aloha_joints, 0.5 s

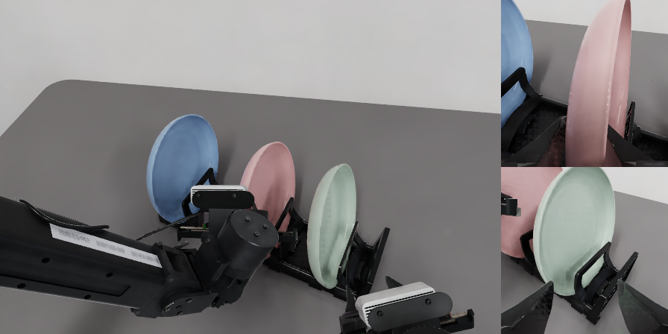R joints 59 41 15 0 38 10, 227 -150 150, 89 26 -38, 32 -94 12, 51. L joints -55 101 48 22 -47 -30, 357 35 121, 92 -2 -38, 2 -99 11, 23. Camera -45 -35 632, 69 10 -71, 15 -99 0
[-0.954, 1.767, 0.846, 0.386, -0.823, -0.531, 0.26, 1.031, 0.714, 0.264, 0.000, 0.669, 0.170, 0.60]

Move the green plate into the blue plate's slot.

[-1.063, 1.644, 0.807, 0.230, -0.908, -0.633, 0.59, 1.031, 0.714, 0.264, 0.000, 0.669, 0.170, 0.60]
